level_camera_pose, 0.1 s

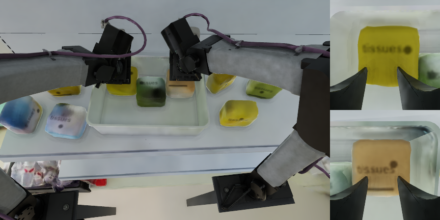R 87 526 412, 3 78 62, 100 -3 -1, 46. L -133 533 406, -4 73 69, 100 4 1, 46. Camera 618, 5 88 47, 100 -5 0
R522632353503578562600497499046 L467633351496573569600504501046

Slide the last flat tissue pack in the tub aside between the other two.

R511618350499573568600500501045 L461615349500570571600500500080
